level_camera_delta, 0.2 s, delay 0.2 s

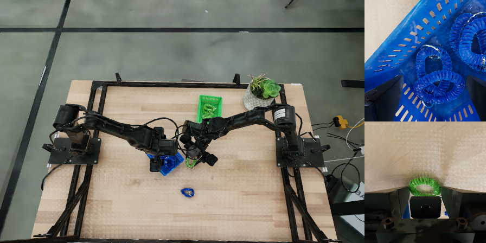R 45 1018 277, -37 82 -43, 75 -1 -66, 45. L -93 989 307, 18 97 17, -6 18 -98, 60. Camera 1030, 0 91 42, 100 0 0

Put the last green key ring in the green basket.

R511472518500500498455 L500477499500499500500
